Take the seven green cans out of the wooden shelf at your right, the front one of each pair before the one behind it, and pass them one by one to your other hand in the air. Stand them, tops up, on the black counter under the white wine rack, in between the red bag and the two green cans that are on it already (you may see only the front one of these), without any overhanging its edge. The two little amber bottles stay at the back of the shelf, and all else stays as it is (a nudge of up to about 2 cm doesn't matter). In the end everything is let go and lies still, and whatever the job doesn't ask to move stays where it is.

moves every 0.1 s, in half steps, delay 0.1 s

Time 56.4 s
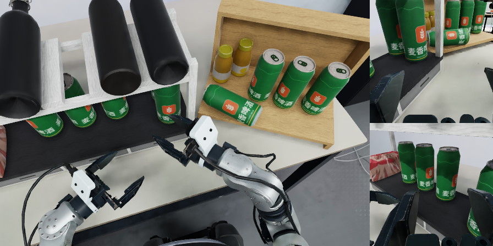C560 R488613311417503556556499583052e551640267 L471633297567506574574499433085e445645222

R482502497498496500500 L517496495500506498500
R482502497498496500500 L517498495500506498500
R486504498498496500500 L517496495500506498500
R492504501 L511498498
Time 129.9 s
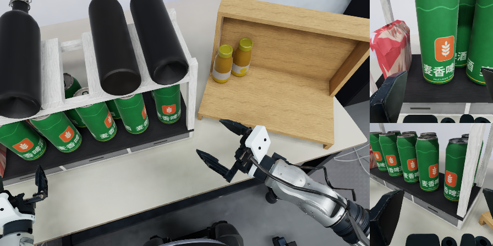C560 R513617308420508559560502580085e585616251 L409634293469504595595500531078e450647218

L497512495
L497512495
L497512495
L497512495
L499512496
L499512496
L498510498
L498510498
L498508498
L498508498
L498508498
L498508498
L498508498
L498506498
L498506498
L498506498
L498506498
L498506498
L498506498
L498506498
L498506498
L498506498
L498506498
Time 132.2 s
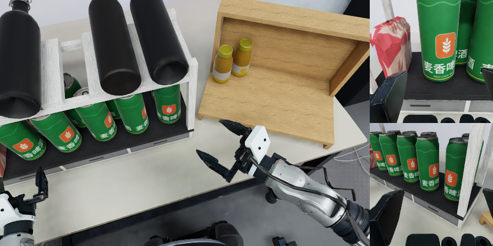C560 R513618308420508559560503580085e585616251 L409635293468506595595499532078e450648217

hold
hold
hold
hold
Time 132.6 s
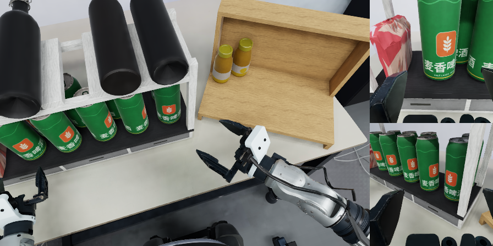C560 R513618308420508559560503580085e585616251 L409635293468506595595499532078e450648217

done
